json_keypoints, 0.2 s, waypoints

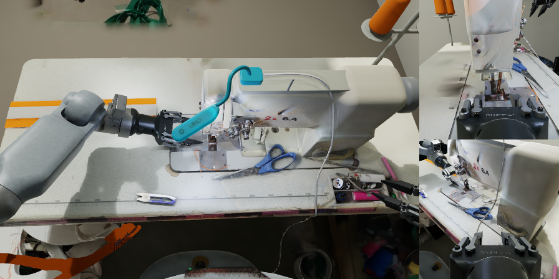R 241 -375 167, 58 53 -62, 67 -74 0, 36. L 444 4 36, -3 -94 -35, -100 4 -1, 50. Camera 99 26 756, 41 -6 -91, -5 -100 5
{"right": {"points": [171.1, -438.6, 241.4, 222.5, -354.6, 167.5, 259.8, -395.9, 167.4]}, "left": {"points": [447.7, 116.1, 77.7, 409.1, 4.9, 35.6, 478.9, 2.4, 36.4]}}

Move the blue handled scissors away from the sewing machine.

{"right": {"points": [171.0, -438.5, 241.3, 222.3, -354.4, 167.3, 260.0, -396.2, 167.3]}, "left": {"points": [409.5, 128.6, 83.9, 376.1, 15.4, 40.1, 452.4, 18.6, 40.2]}}
